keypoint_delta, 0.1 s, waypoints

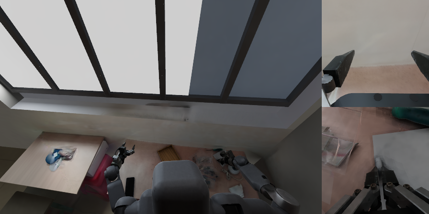R 505 1289 542, -22 88 43, 89 0 45, 8. L -314 1076 610, 23 27 93, 97 0 -24, 88. Camera 1299, -2 71 71, 100 3 0

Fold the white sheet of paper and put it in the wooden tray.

R502489499508499507493499499
